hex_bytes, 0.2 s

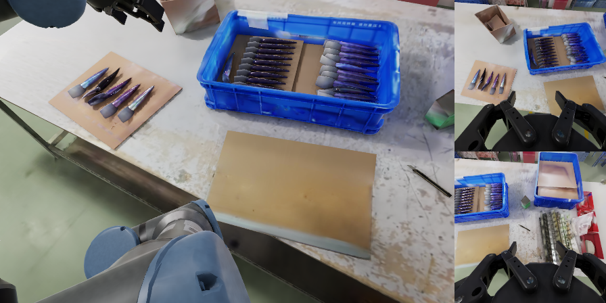R 489 339 196, 20 88 43, 91 -1 -41, 88. L -209 329 542, 18 88 43, 92 1 -40, 88. Camera 766, -9 83 54, 99 10 0

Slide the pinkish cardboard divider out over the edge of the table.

8008008008008008000009675E69397E97AF83A000
